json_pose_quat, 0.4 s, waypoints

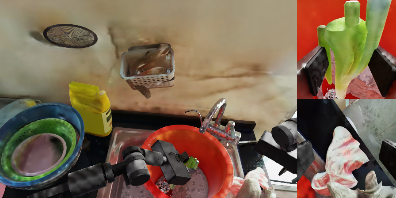R 513 -465 263, 17 -12 -98, -59 -81 0, 78. L 493 -159 237, 30 -72 -63, -91 -42 4, 42. Camera 27 -4 1014, 73 3 -68, 8 -100 4
{"right": {"position": [0.513, -0.465, 0.263], "rotation": [0.031, 0.945, -0.310, 0.099], "gripper": 0.078}, "left": {"position": [0.493, -0.159, 0.237], "rotation": [0.248, 0.766, -0.478, 0.352], "gripper": 0.042}}

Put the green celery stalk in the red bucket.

{"right": {"gripper": 0.077}, "left": {"position": [0.494, -0.159, 0.201], "rotation": [0.249, 0.766, -0.479, 0.350], "gripper": 0.031}}
